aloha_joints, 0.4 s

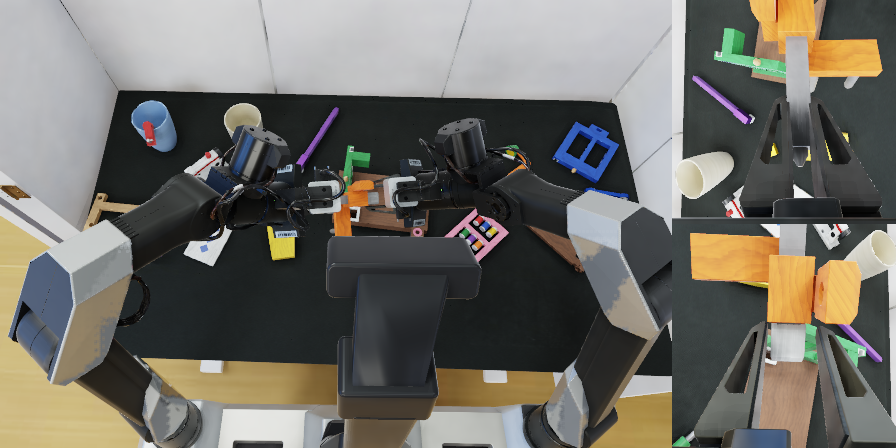R joints 35 103 -72 6 30 -63, 331 -13 233, 17 82 -54, 91 8 41, 33. L joints -38 90 -74 25 -7 55, 306 81 267, 37 -55 -74, -91 -8 -40, 14. Camera -30 40 968, 39 1 -92, 1 -100 -1
[-0.667, 1.572, -1.291, 0.442, -0.125, 0.963, 0.15, 0.607, 1.795, -1.256, 0.099, 0.525, -1.108, 0.35]

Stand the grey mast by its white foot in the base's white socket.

[-0.667, 1.571, -1.291, 0.442, -0.125, 0.963, 0.00, 0.553, 1.721, -1.258, 0.196, 0.567, -1.145, 0.36]
